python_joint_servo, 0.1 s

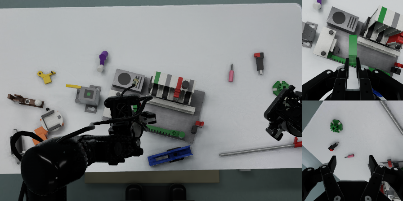R joints 132 -47 -75 104 -89 21 9, 371 -342 203, 36 0 -93, -75 60 -29, 72. L joints -122 1 47 -102 -19 12 21, 374 70 153, 40 -8 -91, 7 -99 12, 17. Camera 186 27 1243, 21 0 -98, -1 -100 0
right.servo_j([2.310, -0.820, -1.302, 1.821, -1.550, 0.359, 0.162])
right.gripper.move(0.072)
left.servo_j([-2.124, 0.010, 0.826, -1.772, -0.335, 0.215, 0.362])
left.gripper.move(0.017)

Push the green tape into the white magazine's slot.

right.gripper.move(0.073)
left.servo_j([-2.099, -0.062, 0.820, -1.776, -0.147, 0.267, 0.363])
left.gripper.move(0.000)
